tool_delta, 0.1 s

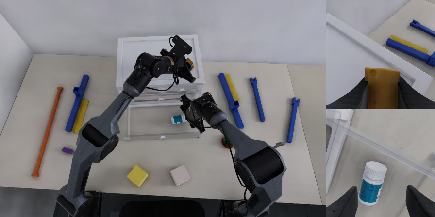R 111 830 338, -7 97 21, 46 22 -86, 53. L 91 649 473, 58 66 48, 64 0 -77, 25. Camera 937, 0 91 41, 100 0 0

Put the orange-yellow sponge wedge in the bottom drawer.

R531514496495498478499 L474518468506490490499
